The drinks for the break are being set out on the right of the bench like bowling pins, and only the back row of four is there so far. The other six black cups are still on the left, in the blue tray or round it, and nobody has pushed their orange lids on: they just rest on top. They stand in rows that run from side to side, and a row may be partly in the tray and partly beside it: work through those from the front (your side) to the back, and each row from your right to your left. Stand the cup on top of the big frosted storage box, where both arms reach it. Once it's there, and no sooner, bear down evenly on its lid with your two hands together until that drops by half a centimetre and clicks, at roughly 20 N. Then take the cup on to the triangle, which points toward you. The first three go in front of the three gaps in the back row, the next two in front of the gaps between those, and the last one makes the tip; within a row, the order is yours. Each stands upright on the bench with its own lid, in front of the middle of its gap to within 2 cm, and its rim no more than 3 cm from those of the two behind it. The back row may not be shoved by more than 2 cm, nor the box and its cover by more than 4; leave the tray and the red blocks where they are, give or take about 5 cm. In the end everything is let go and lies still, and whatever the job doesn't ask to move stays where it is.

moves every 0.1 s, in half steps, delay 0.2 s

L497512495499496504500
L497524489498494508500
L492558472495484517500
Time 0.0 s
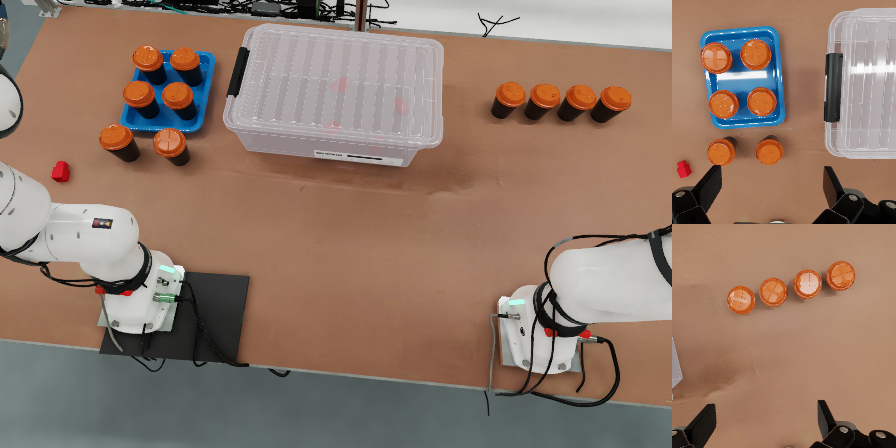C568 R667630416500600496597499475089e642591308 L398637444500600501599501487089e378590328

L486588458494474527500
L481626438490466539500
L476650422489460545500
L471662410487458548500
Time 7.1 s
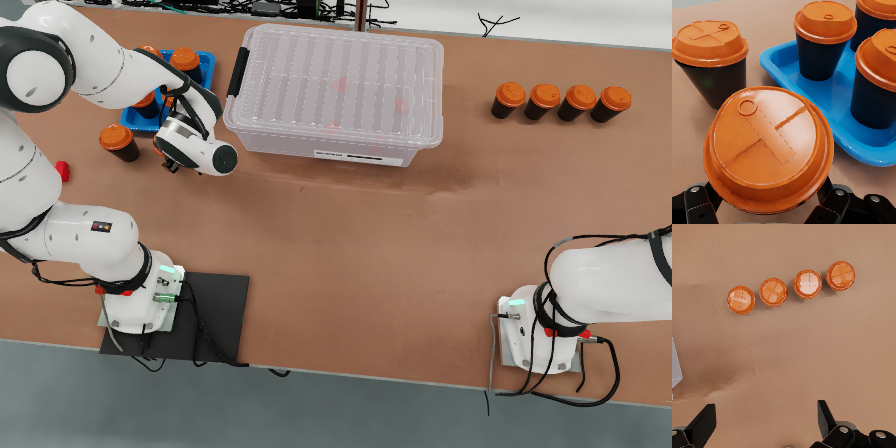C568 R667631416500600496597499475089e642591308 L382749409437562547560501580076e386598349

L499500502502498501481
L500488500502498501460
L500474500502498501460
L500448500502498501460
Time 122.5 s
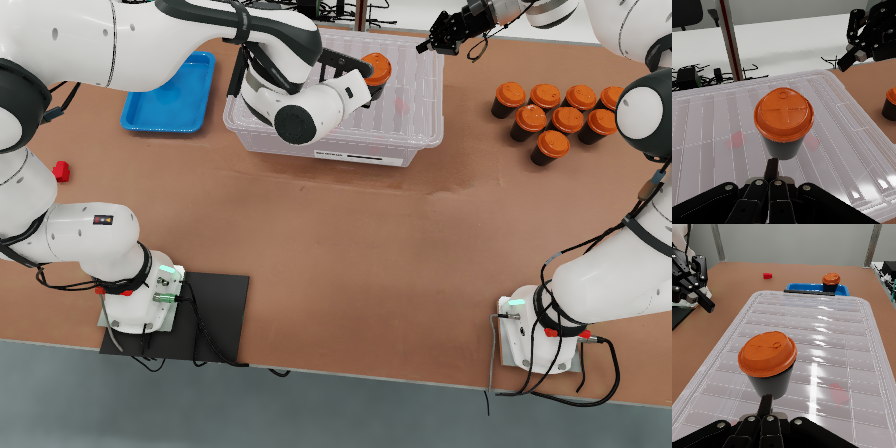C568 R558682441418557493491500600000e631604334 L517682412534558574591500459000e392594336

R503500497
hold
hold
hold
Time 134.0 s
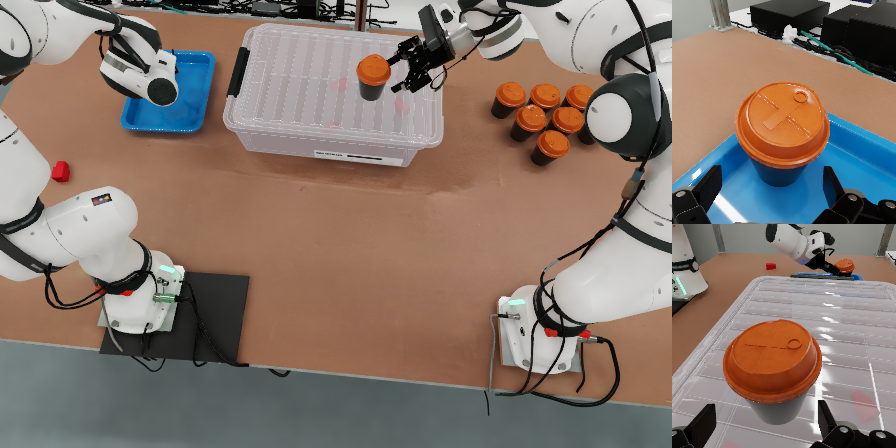C568 R539702436419557491489501599089e624609339 L355743479457556571585498553089e355613367

R494500506 L499526516
R494502506 L499526516
R494502505 L497526516
R489504501 L494528521
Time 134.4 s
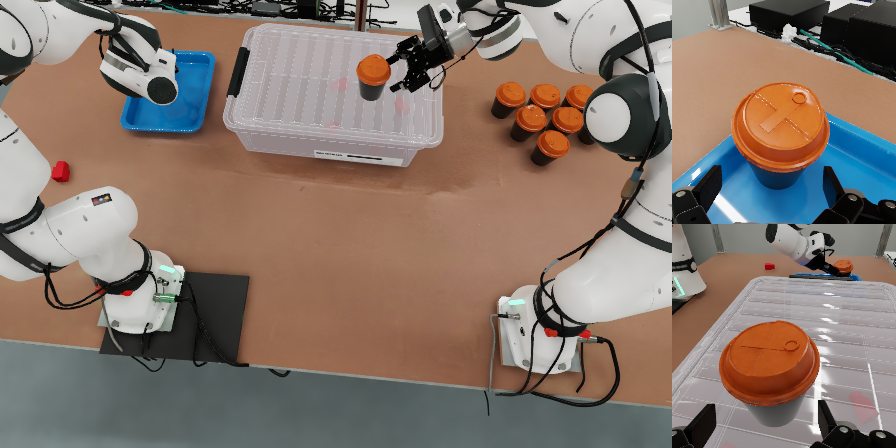C568 R538702436418557492490501600089e623609340 L355743480457556571585498553089e354614368

R484506499 L489526524
R476508497 L486520527
R470510497 L482516530
R468510496 L482510530
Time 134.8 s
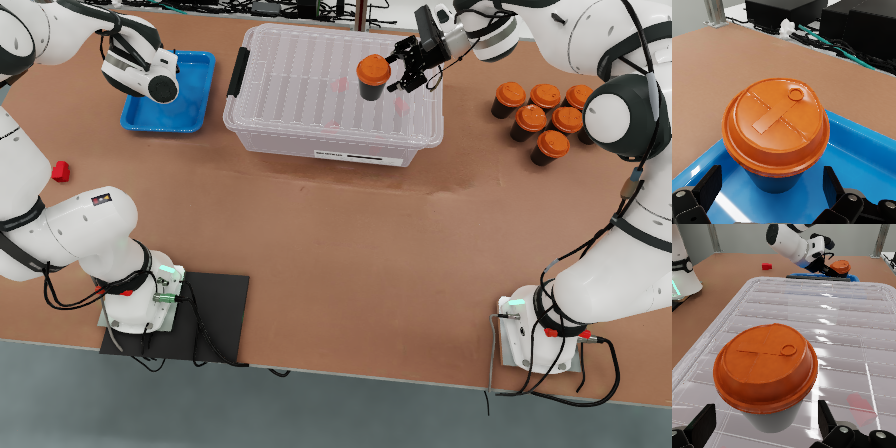C568 R536702437418557493491500600089e623610340 L354746483457557570585500552089e353617370

R467508498 L483510528
R477506501 L490508520
R487504502 L494506513
R495502503500500500492 L498502506500500500492
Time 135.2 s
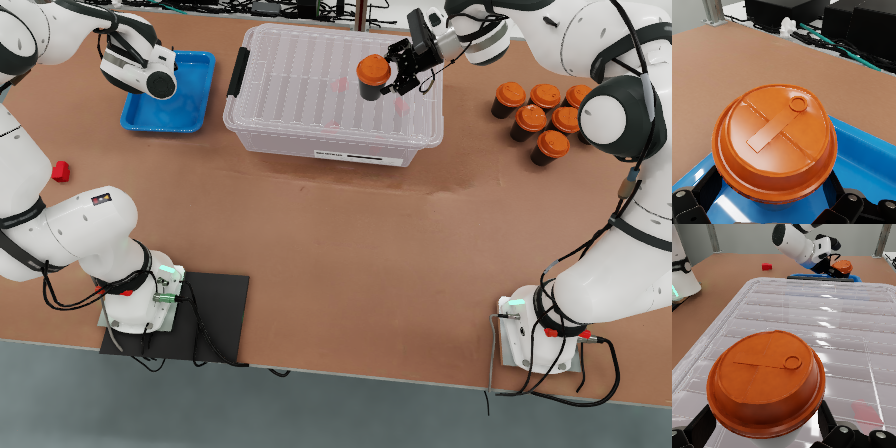C568 R532704436418557493491500600089e621610340 L351748487457558569585500553089e351620372

R499500504500500500492 L501500502500500500492
R499498504500500500488 L501498502499500502489
R499498502500498500495
R498500501500498500491 L502498501500500500492
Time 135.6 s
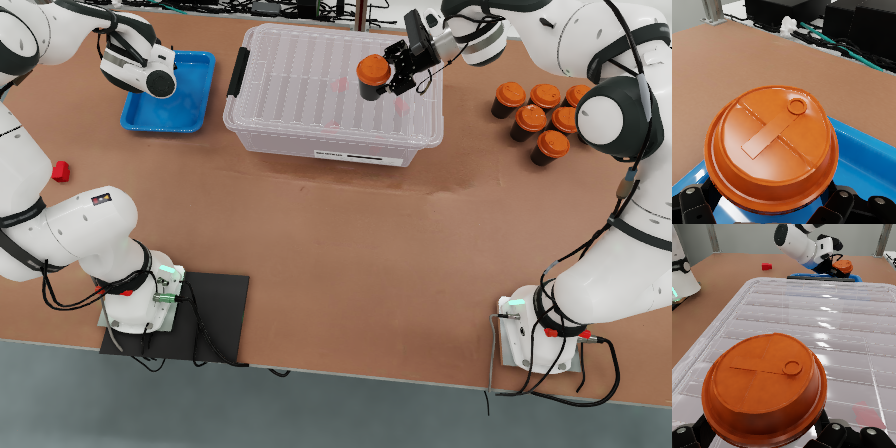C568 R531704436418557493491500600081e621611341 L350749488457558569585499553080e351621373

R498502499500498500495 L502498501500500500495
R499502498500498500476 L502500501500500500477
R499502496500498500480 L500500500500500500481
R499492496500498500460 L500486500500500500460
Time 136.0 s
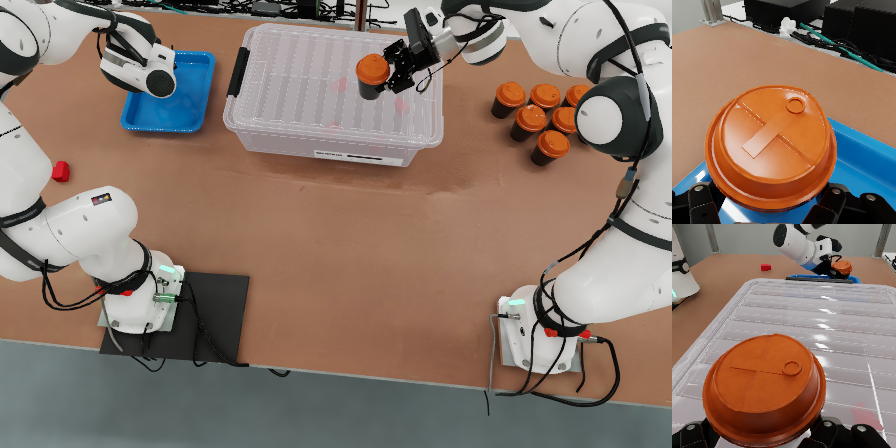C568 R530704436418557493491500600073e621611341 L350748489457558569585500553073e351621373

R499480496500498500460 L501474498500500500460
R501460496500498500460 L501446498500500500460
R503440497 L501422498
R506440495 L496416493
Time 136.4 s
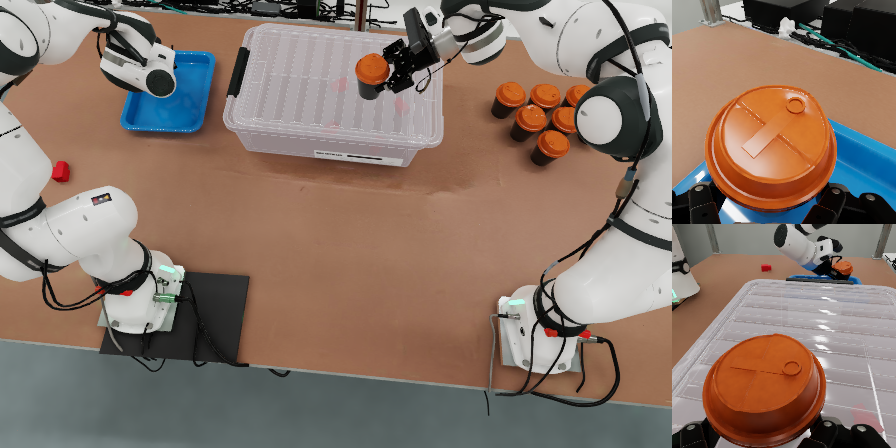C568 R530703437418557493491500600073e621611341 L351748489458558570585500552072e351621373

R509446490 L493422489
R515462486 L493444483
R517476484500498494490 L495468475
R518484482500498494490 L496484472
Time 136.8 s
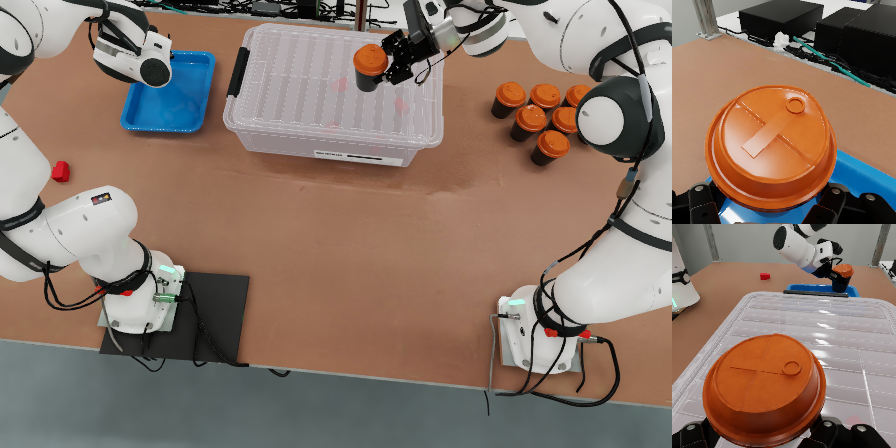C568 R528697438417555493492500600073e621611341 L351740492459557571586499551072e352618371

R518488482500498494490 L496490472
R517488484500498494490 L495488474
R517488484500498494490 L493486475
R515488484 L494484479
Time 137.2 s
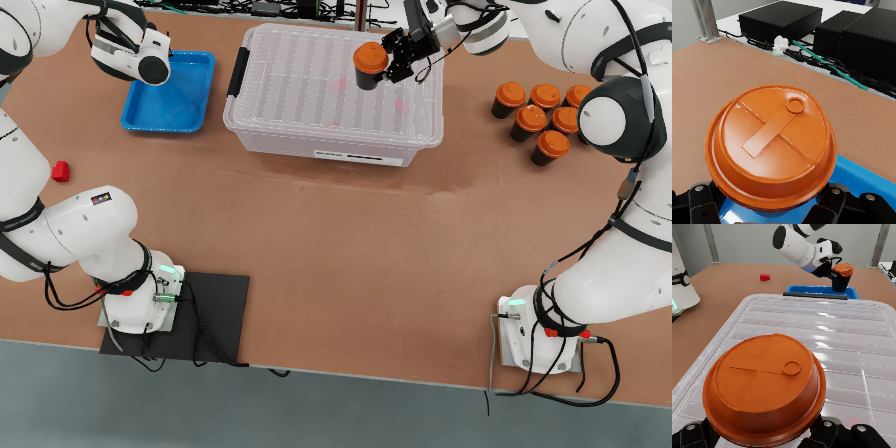C568 R528696438417555493492500600073e621610340 L351738492459557571586499551072e352616369

R513492485 L494484484
R510498488 L497488491
R505504491 L499496496
R502506494
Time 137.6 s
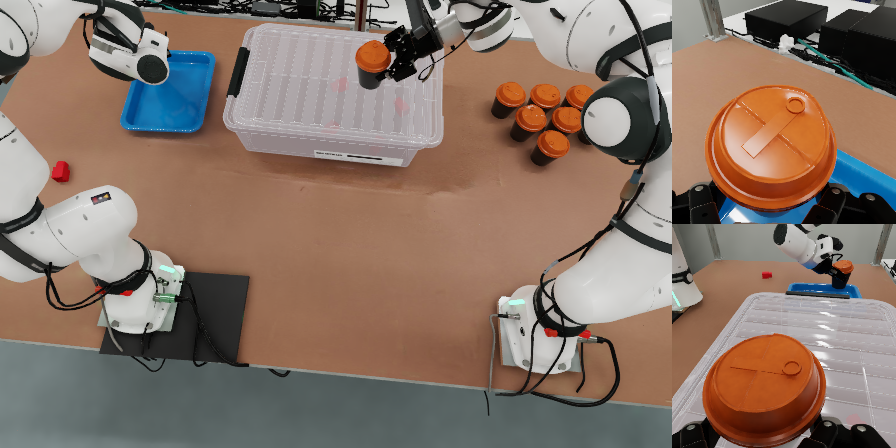C568 R530694437418557492491500600073e621609339 L350736489457558570585500552072e353614368

R498504499 L501506502
R499502502 L501506504
R498500506 L500504506
R498500506 L500504506
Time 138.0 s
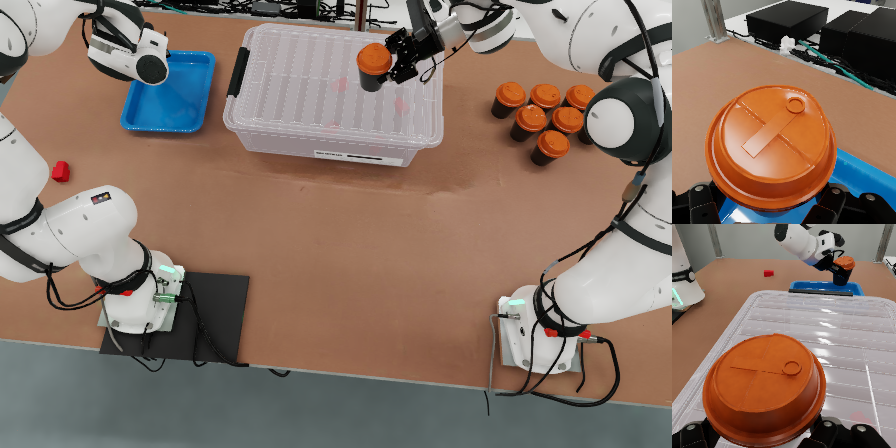C568 R530694435419557492491501600073e622608338 L351735488457558569585500552072e353613367

R498500506 L500504506
R498500506 L500504506
R498500506 L500504506
R498500506 L500504506
R498500506 L500504506
R498500506 L500504506
R512500502502502501490 L500490506
R525500499502504501490 L501476504
R566500489502510501490 L503434503
R601498476502516501490 L504396501
R646494461501522502490 L516352494502506501490
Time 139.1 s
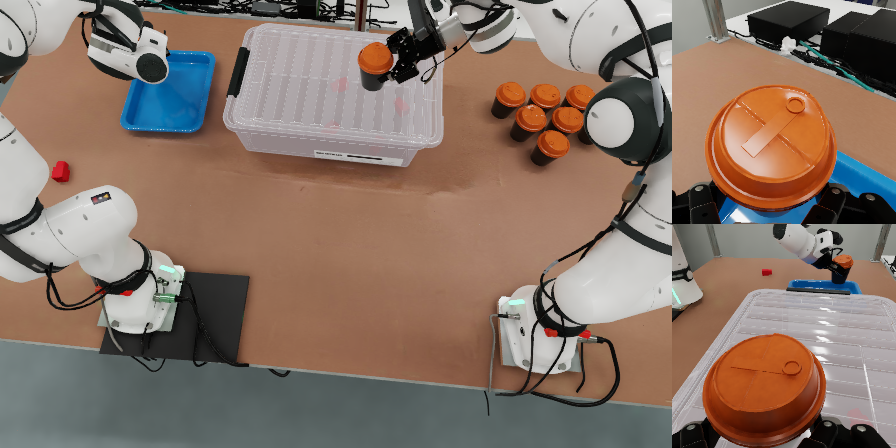C568 R532695436419558493492501600073e622607337 L350735489457558569585500553072e353612366

R672488450501528504490 L526322485502508501490
R686484439501530504490 L553318470501514502490
R687486435501532504490 L577330452501516504490
R683486432503532505490 L611366436501520504490
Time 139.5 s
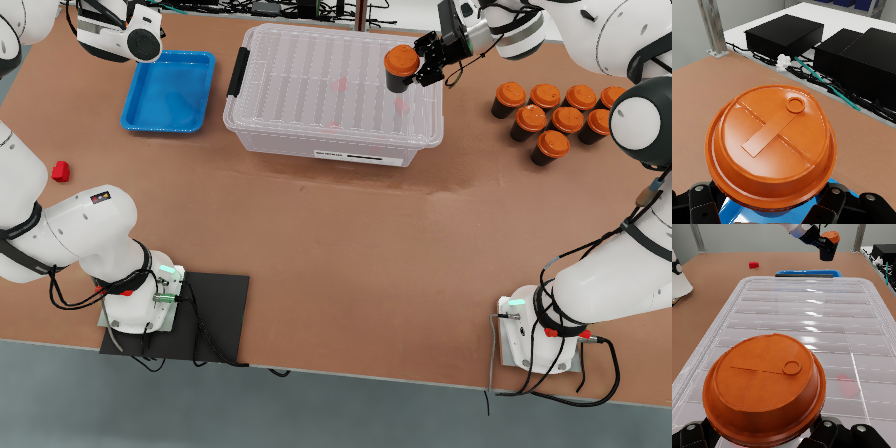C568 R549696436419559500500501600073e627603332 L353721491458559569585498553072e356607362

R677488432503532505490 L634398424500524506490
R675488434502530507490 L652436419498526506490
R672488437502530507490 L660462419498528506490
R669486438502530507490 L666480423499528504490
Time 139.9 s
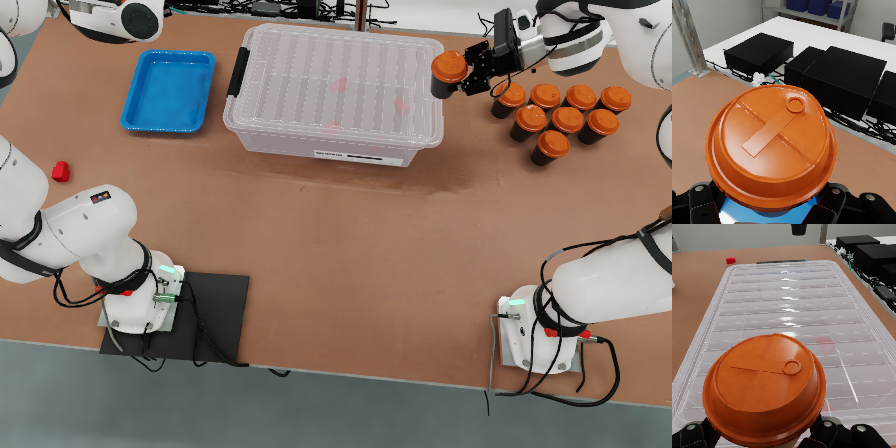C568 R582695429421560515519501598073e635594317 L371697488466558574590498544072e366597348

R669486440504530507490 L667488425501528504490
R666486442505528506490 L666490427501528502490
R666486442505528506490 L663490430502526501490
R666486442503526505490 L661486432502526501490
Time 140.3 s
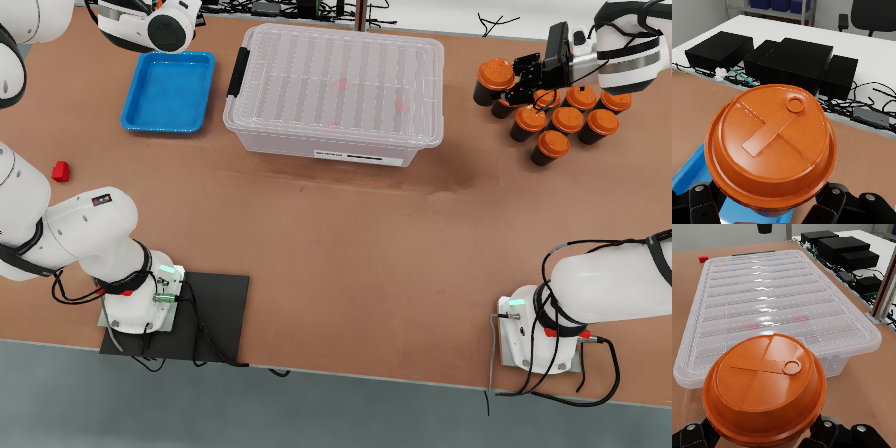C568 R611695423425559528535501594073e640590306 L399695479477558578596500529072e374593342

R667488440503526503490 L660486434504524501490
R668488442503526503490 L660484435504524501490
R665490444503524503490 L659486437504524501490
R665490445501524502490 L660488440504524501490
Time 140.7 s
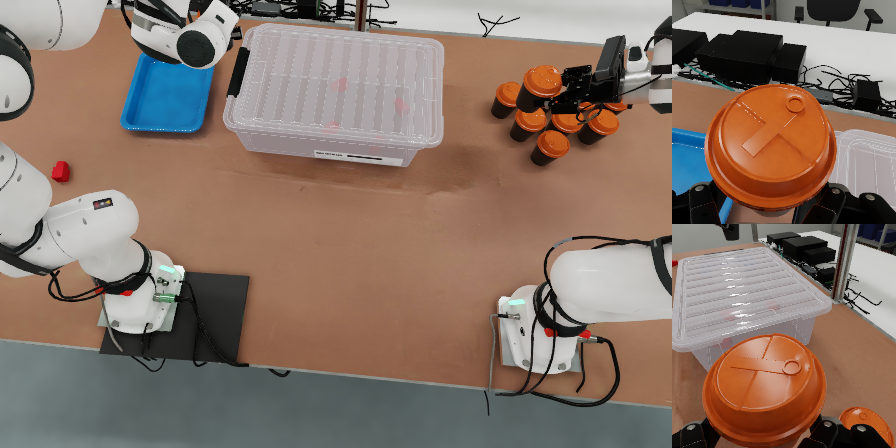C568 R639694417430558540550501587073e644589300 L427696470490559580599499513072e379593340

R664492447502524501490 L661492444504526501490
R662504455502524501490 L668496450502526501490
R660516461504524501490 L674500457502526501490
R649548470504520501490 L679504462500528500490
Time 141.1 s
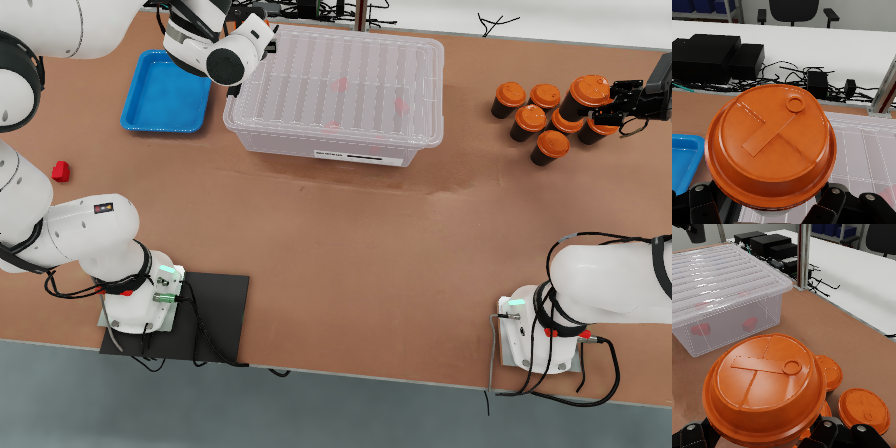C568 R666694409437558551563501578073e647589297 L452694460501558582600500500072e383593339

R640582480502518501490 L682508463498530499490
R615618493499514502490 L684510466498530499490e533542579
R594642508499512504490 L683510468498530499490e540548581
R564658517501506504490 L686510466500530500490
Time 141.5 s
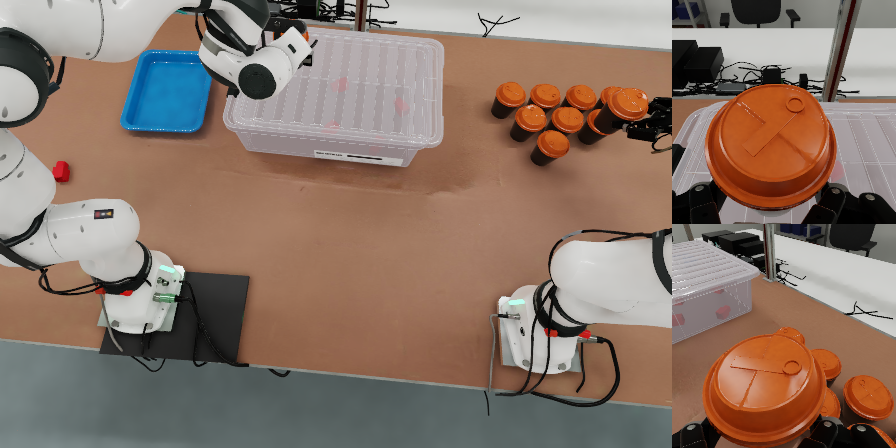C568 R689699402445558560573499568073e652590299 L478693451512557581599500486072e386596345

R546664522501504502490 L688508467499530502490
R525660526 L678508472502530501490
R512652529 L668508478502528501490
R501630530 L638518485502524501490
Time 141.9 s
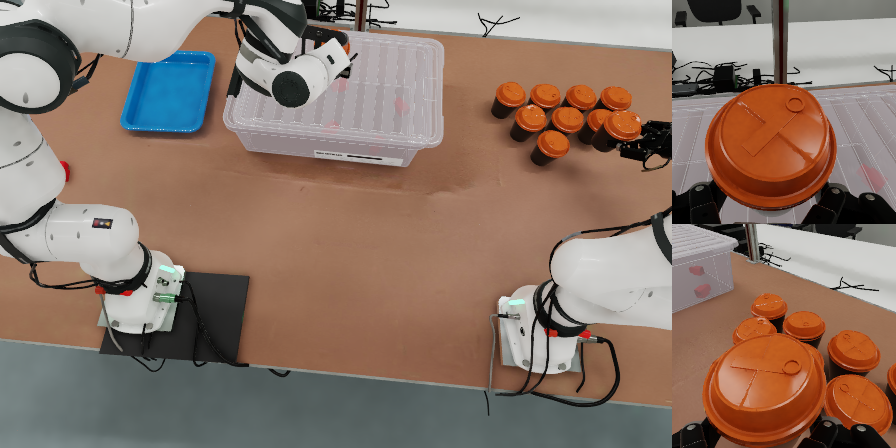C568 R698721402448559561576500565073e660597315 L505694443523558578596499472072e392602354

R499610531505500504490 L615528493504520499490
R500584529505500504490 L579546501506516500490
R500568527508500502490 L555558506506512500490
R502548521508502502490 L533550510506508500490
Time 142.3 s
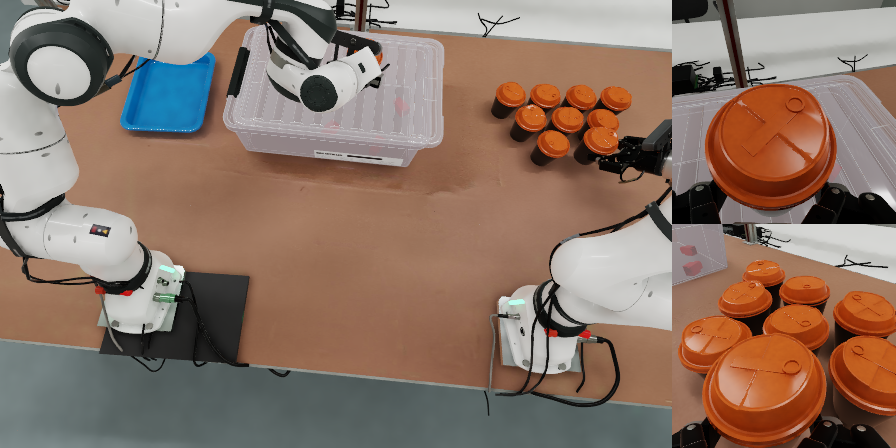C568 R697740404447560560576501565073e666606329 L524696438531560574593499462072e399610362

R503536518508502502490 L522536511507504498490
R504528514508502502490 L518518510507502498490
R504522514508502502490 L517508507507502496490
R505518512508502502490 L515504505507502496490
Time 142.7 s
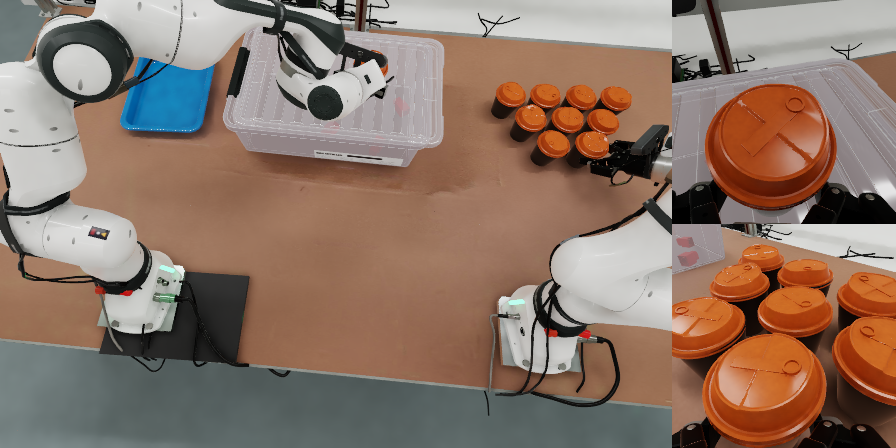C568 R697747405447560560576501565073e668610334 L527705439532561573591500459072e402615367

R503514511507502504490 L514504502507502496490
R503512511507502504490 L514504502507502496490
R500510513507502504490 L514504502506502495490
R500510513507502504490 L514504502506502495490
